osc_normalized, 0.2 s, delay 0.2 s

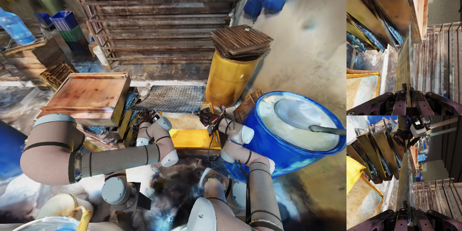R 414 -118 1093, 67 69 -27, 30 9 95, 8. L 458 204 1052, 94 14 -30, 29 8 95, 8. Camera -109 -3 1724, 62 4 -78, 4 -100 -2

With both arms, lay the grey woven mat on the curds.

[0.010, -0.038, -0.057, -0.002, 0.021, 0.016, 0.99, -0.008, -0.035, -0.063, 0.005, 0.015, 0.012, 1.00]
